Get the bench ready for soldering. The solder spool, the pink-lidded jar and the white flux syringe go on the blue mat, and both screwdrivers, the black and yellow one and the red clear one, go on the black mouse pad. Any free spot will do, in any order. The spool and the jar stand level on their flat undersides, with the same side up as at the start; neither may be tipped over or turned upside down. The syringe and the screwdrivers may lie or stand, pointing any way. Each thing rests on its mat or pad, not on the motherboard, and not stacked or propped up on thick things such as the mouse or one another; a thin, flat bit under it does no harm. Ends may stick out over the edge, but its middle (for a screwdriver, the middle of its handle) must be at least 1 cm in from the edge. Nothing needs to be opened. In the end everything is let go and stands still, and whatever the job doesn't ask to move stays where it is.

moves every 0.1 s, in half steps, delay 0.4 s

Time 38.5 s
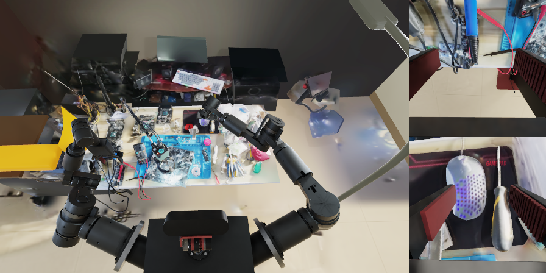C559 R499783453506584554600499491066e563699362 L373762368499600500600501503087e340735336

R477510363498488493500e508528496
R488508361498488493500e506528494
R498506358498486493500e508530494
R511502360500486494500e512530496
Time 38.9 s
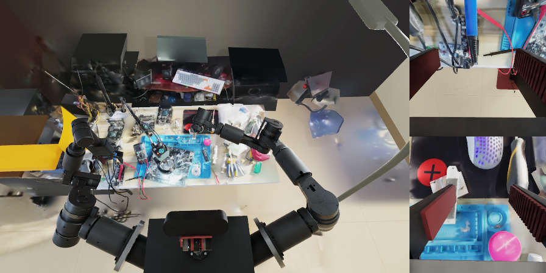C559 R491785428505585552600496498066e564704361 L373762368499600500600501503087e340735336

R523500364501488496500e512528496
R533496372503488497500e512528496
R540492381503488497500e511526493
R544490390503488497500e509524492
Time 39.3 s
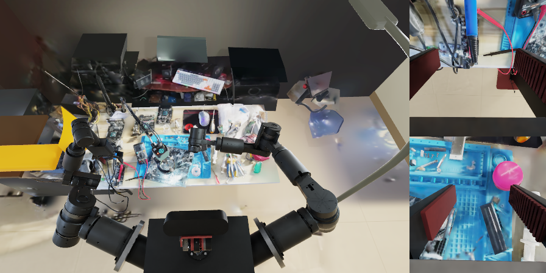C559 R491786400505585552599491506066e566709361 L373762368499600500600501503087e340735336

R547488400503488499500e508524494
R548486413504490501500e508522494
R548486426504492501500e508520494
R545486437504492501500e506518494
